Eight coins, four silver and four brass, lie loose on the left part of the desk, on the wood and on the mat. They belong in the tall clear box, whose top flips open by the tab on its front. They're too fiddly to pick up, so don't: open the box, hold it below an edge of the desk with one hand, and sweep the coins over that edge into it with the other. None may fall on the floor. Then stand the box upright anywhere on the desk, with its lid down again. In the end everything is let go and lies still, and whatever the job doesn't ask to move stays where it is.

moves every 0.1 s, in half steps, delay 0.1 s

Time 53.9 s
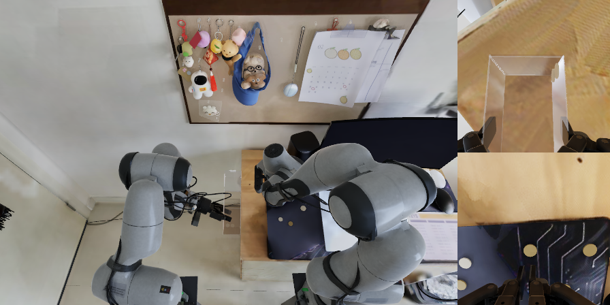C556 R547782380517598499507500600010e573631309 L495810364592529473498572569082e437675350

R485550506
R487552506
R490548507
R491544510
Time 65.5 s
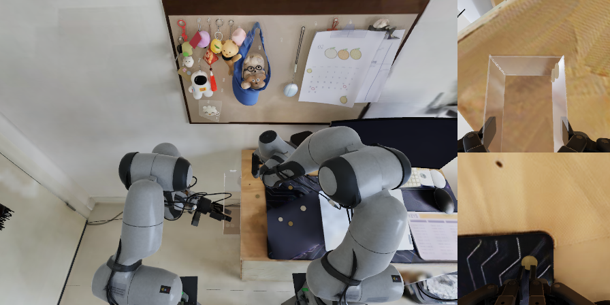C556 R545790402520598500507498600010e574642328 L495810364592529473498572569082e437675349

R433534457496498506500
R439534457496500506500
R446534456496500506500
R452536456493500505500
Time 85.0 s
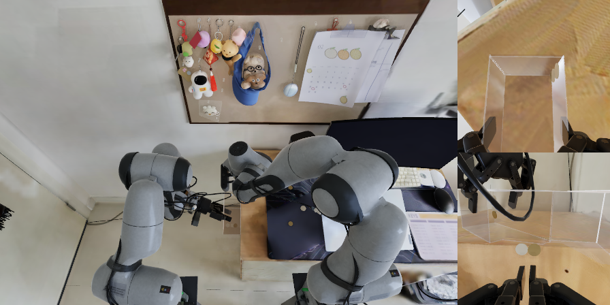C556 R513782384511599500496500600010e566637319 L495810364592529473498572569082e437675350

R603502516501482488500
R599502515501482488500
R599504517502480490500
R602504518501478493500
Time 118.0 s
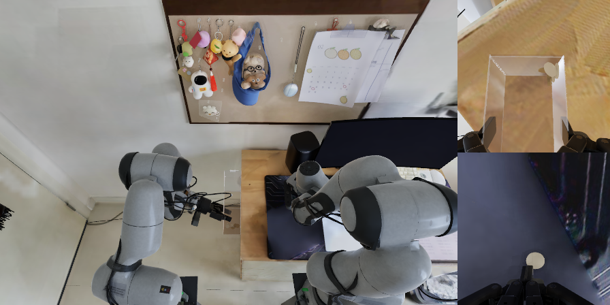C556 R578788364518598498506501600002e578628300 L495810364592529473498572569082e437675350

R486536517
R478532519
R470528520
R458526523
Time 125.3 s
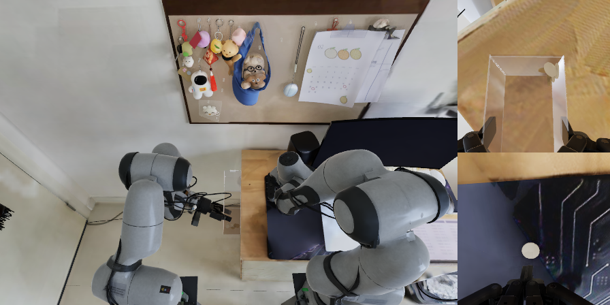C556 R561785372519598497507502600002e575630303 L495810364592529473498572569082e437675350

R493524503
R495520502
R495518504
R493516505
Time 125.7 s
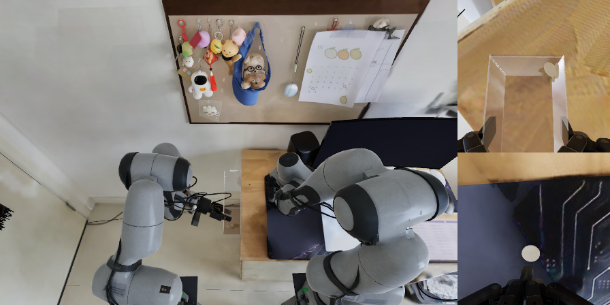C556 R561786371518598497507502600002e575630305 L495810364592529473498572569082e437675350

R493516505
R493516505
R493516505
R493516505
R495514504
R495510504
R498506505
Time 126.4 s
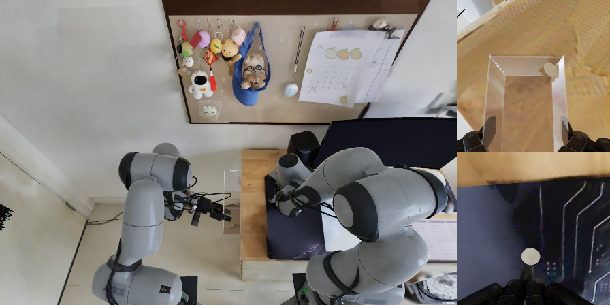C556 R561788371518598497507502600002e576630306 L495810364592529473498572569082e437675350

R499500507
R499498507
R500498509
R500498509
R500498509
R497498508
R497498508
R498498505
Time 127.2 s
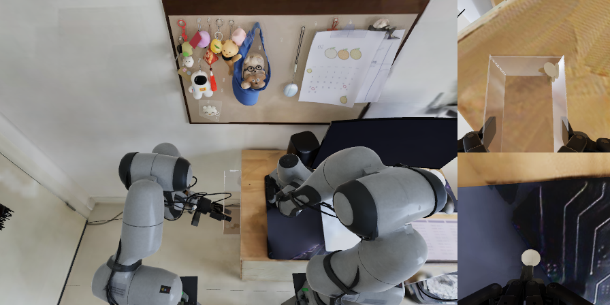C556 R561788371518598497507502600002e576631307 L495810364592529473498572569082e437675350

R498500505
R500500504
R500500504
R499500503
R498500505
R498498505
R498498505
R499498503
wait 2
R495504504502500499498
R489510505
R489516505
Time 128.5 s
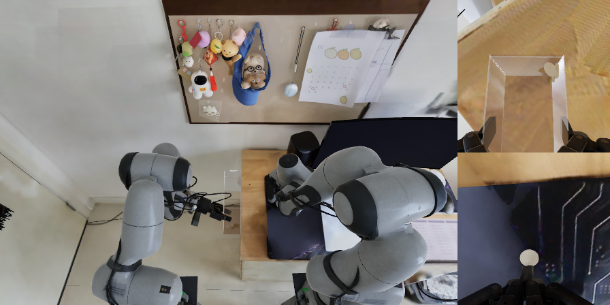C556 R561788372518598498507501600002e576631308 L495810364592529473498572569082e437675350

R491518504
R493520503
R495518504
R490518502
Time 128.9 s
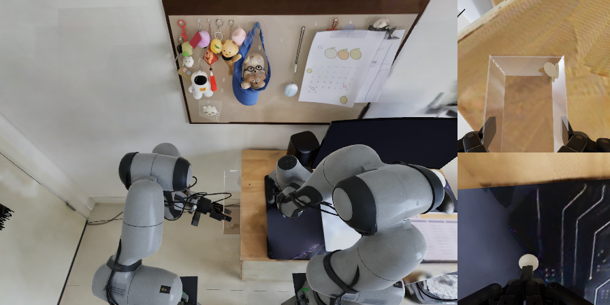C556 R560790372518598498507500600002e577632309 L495810364592529473498572569082e437675350

R487522499
R477524497
R468524497
R453524497
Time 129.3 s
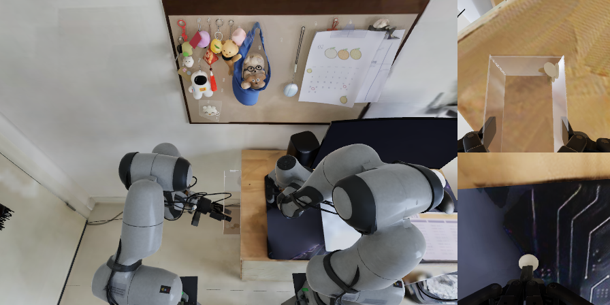C556 R560790374519598500507499600002e576632310 L495810364592529473498572569082e437675350

R443526495495500502498
R434528494495500502498
R428530490493500503498
R425530489492500501498
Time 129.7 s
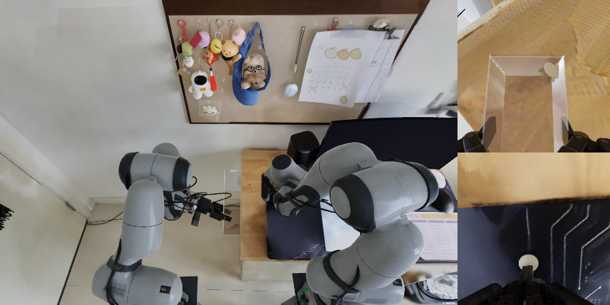C556 R553790376518598501507497600002e575633312 L495810364592529473498572569082e437675350

R424530486492500501498
R423530484492500501498
R422530482490500502498
R427532482490500502498
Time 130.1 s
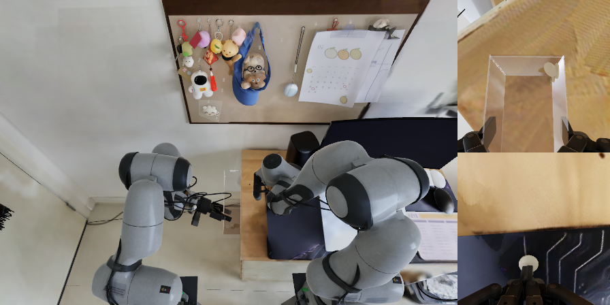C556 R545790377518598502507497600002e573634314 L495810364592529473498572569082e437675350

R428532481489500500498
R435532481489502500498
R438532479490502502498
R442534478490502502498
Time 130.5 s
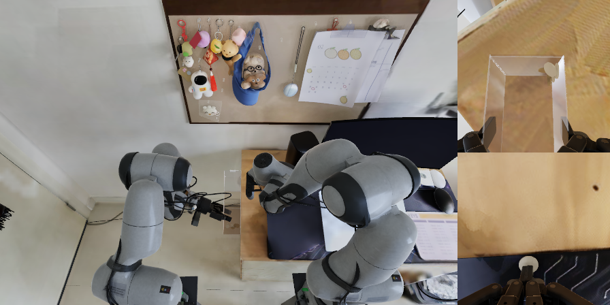C556 R539790378519598502506497600002e572635316 L495810364592529473498572569082e437675350

R446534476490502502498
R447536475490502502498
R447536473490502502498
R447534473488500503498
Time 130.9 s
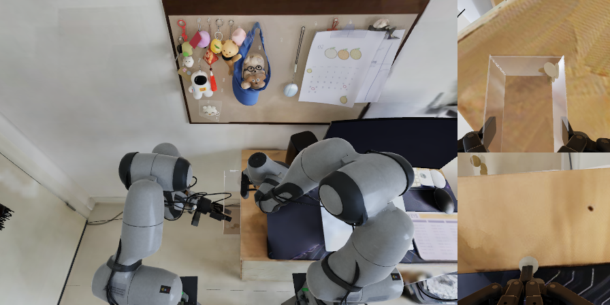C556 R532790379518598503507496600002e570636318 L495810364592529473498572569082e437675350

R447534475488500503498
R439532477490502507498
R430532476489502509498
R421532476490502511498
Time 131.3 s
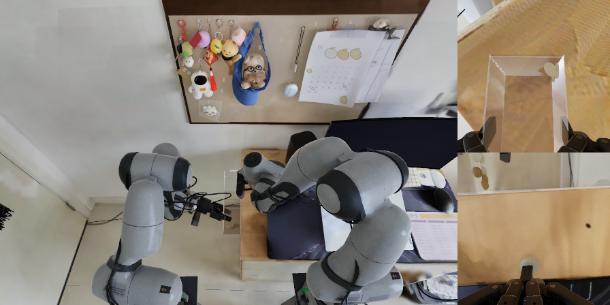C556 R528791380517598503506496600002e569637320 L495810364592529473498572569082e437675350

R415532476489502514498
R413532475489502516498
R411532476489504516498
R411530476490504513498
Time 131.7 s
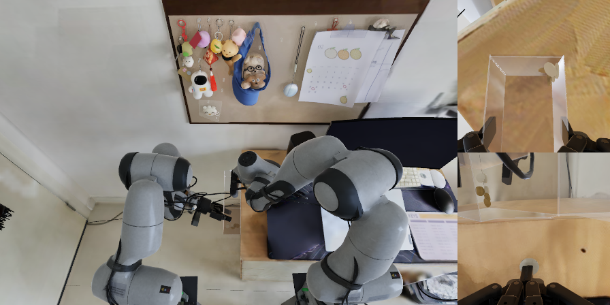C556 R519791381512599503505496600002e568639323 L495810364592529473498572569082e437675350

R411530476490504511498
R409528477489502509498
R411526476489502509498
R413524477488502507498
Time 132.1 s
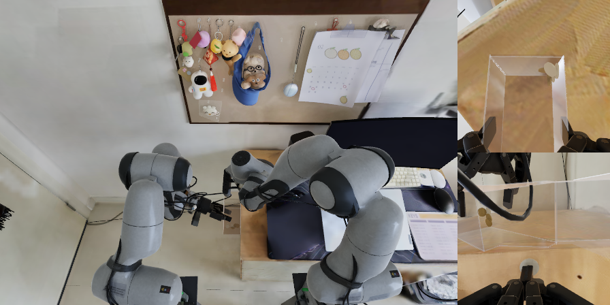C556 R509791382508600504506496600002e565641325 L495810364592529473498572569082e437675350

R415524476487502506498
R429504477488504503498
R441484476490504502498
R475458478492502501498
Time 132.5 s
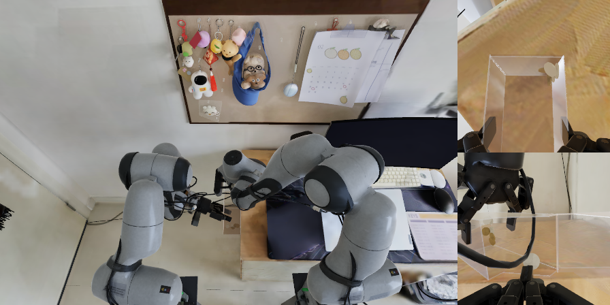C556 R500792381506600502506498600002e563643327 L495810364592529473498572569082e437675350

R506434484494502501498
R540410502496512500498
R570392519498520501498
R590380530500528500498
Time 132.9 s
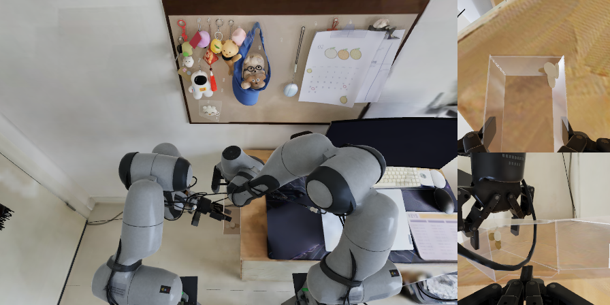C556 R500785384504600499513501599002e565641324 L495810364592529473498572569082e437675350

R598376529500532500498
R597378522500534500498
R594380520501534502498
R591382517501534502498
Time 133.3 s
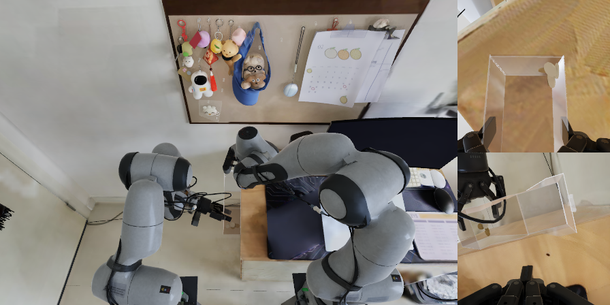C556 R515769394502600499533500594002e570635315 L495810364592529473498572569082e437675350

R589384518501534502498
R581392515501530502498
R570398515500528504498
R539424505500516504498
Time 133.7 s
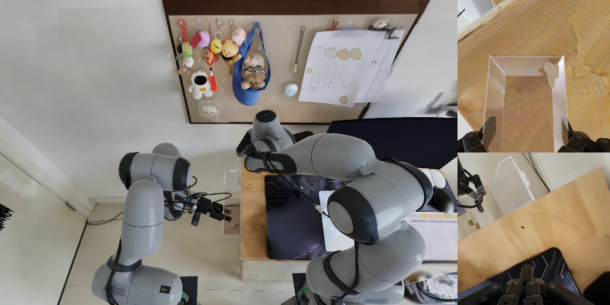C556 R529755400502600500550499586002e572631306 L495810364592529473498572569082e437675350

R515450494498506505498
R495470483
R488480477495498504498
R486480478495496504498
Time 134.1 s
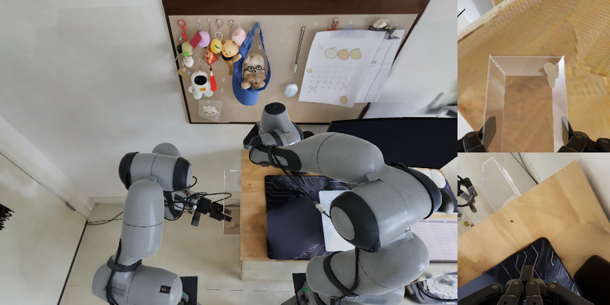C556 R532751402502600501554498584002e572630302 L495810364592529473498572569082e437675350

R486480478497496503498
R487480480497496503498
R487480480497496503498
R487480480497496503498
R487480480497496503498
R487480480497496503498
R487480482
R491484484
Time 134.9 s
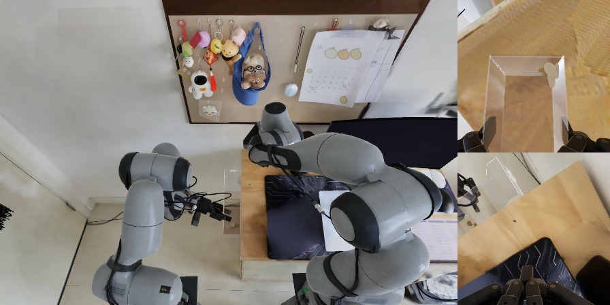C556 R531750400501600500553500585002e572629302 L495810364592529473498572569082e437675350

R495490489
R499498494
R503504497
R503506497
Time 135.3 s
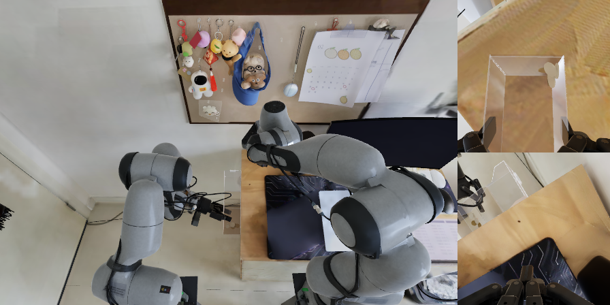C556 R530748400501600500553500585002e572629300 L495810364592529473498572569082e437675350

R503506497
R504506498
R504506498
R503504501
hold
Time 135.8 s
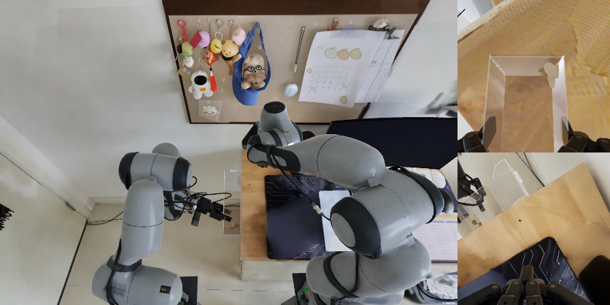C556 R530748399501600499553500585002e572629300 L495810364592529473498572569082e437675350

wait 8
R510490507502494499498 L478496501
R515480509504486498498 L457492502
R524464514505476498498 L438470508506498499490
R530450518507470497498 L425448513513498499490
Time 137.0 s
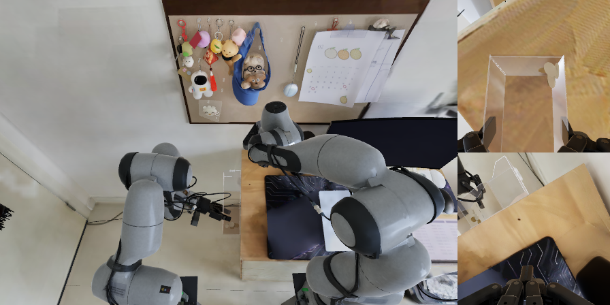C556 R532748400501600500547499588002e572629299 L492810365592530474496571570082e436673349

R531444517508470494498 L437418517522498499490
R530444513507472495498 L457396521528498499490
R526450508504474494498 L475390518530498500490
R525454507504474494498 L484388518531498501490
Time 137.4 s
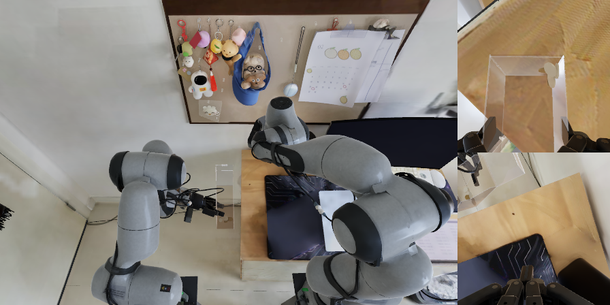C556 R536742403501600505535495594002e572628295 L486802370592532480495564577082e434667346

R523454507504474494498 L487394519534496502490
R524456509504476494498 L486400522534494502490
R524456509504476494498 L485402526534492502490
R524458509504474494498 L485402531534492502490
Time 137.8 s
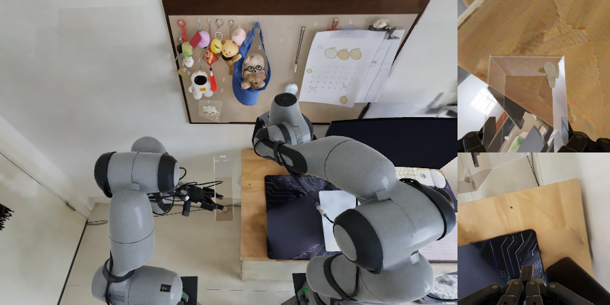C556 R540736405502600509520491598002e572627291 L486786374592536487493549587082e432652335

R521460508501476493498 L485404531534492502490
R519464509501476493498 L489402533534490502490
R516464511503474492498 L489400533536490502490
R515466513504474494498 L490402533536490502490
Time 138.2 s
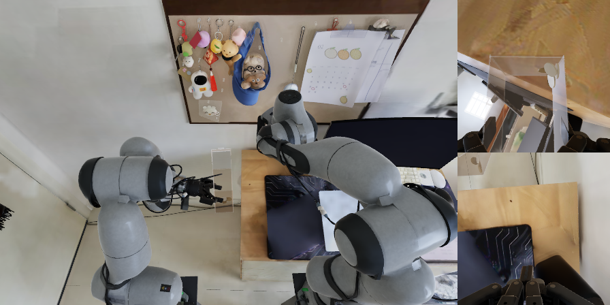C556 R542732406503599511508488599002e572627289 L485774379592538495490535593082e431643325

R513466514504474494498 L510408533536492502490
R512468517506474493498 L530414533536492502490
R510470517506476493498 L541426528531492501490
R506472519506474493498 L564450520525494502490
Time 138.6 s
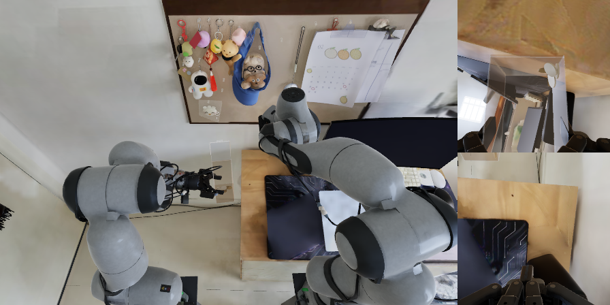C556 R544729407503599514493486599002e572627287 L488760384592538508485517597082e430636314

R504474520506474493498 L577468516521496502490
R504476520506476493498 L576482513517498503490
R503478521506474493498 L580492513514498502490
R503478521508472492498 L583498514513498501490
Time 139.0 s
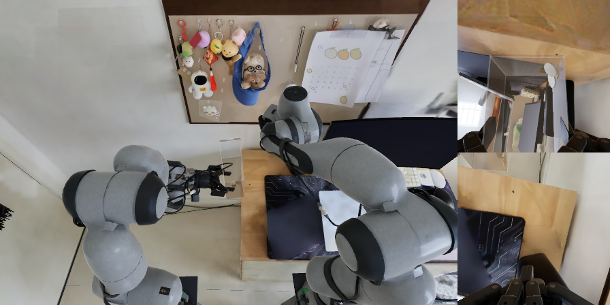C556 R545727409502599517480484597002e572627287 L500758385592538512483508598082e433634309

R502478519508474492498 L575498517512498501490
R500478520508474492498 L580504517512498501490
R502478519508472492498 L584510522512498501490
R501480517506476493498 L575512526509498500490
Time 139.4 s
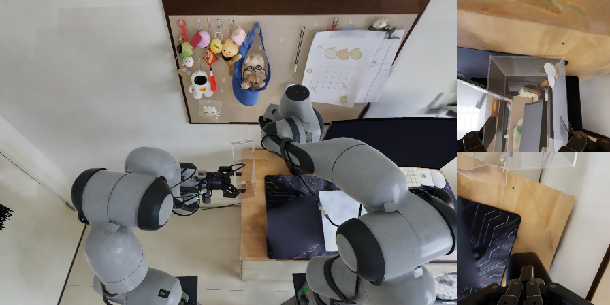C556 R545725412501598521466481592002e572627286 L512758384591537515482503598082e437634309

R502482514506478493498 L565532528508500499490
R501484513506480493498 L554550533506500499490
R482490519504486494498 L535566535
R465496524502490495498 L524574535
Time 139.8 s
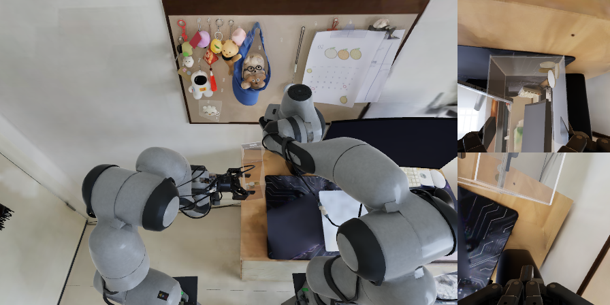C556 R545724414500597523457479588002e572627286 L520762383591537516482501598082e441636312

R448502532502494495498 L515564535
R436508544 L515548533
R427514548 L514530531
R422518550 L513518529
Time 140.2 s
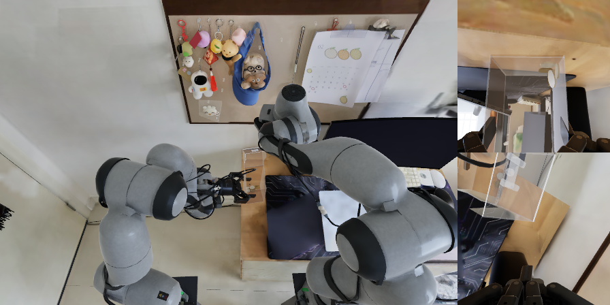C556 R539724415501597525454479586002e572627289 L520771384591539516482501598082e443640319

R420518542 L512514527
R420514536 L511512526
R420512522 L511516526
R421508513 L511520524
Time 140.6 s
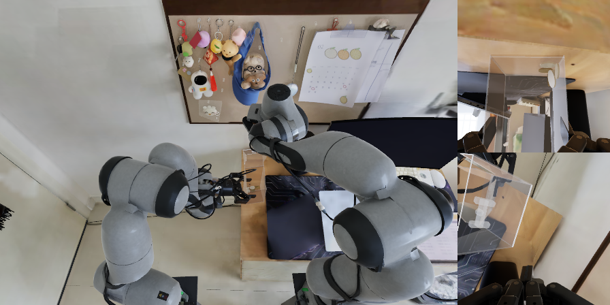C556 R528726417500597524453479586002e571628294 L521772384591538517482500598082e444641320

R438506493 L511520524
R456504474 L508520523
R477502458498504496498 L508520523
R495502443498506496498 L505520522
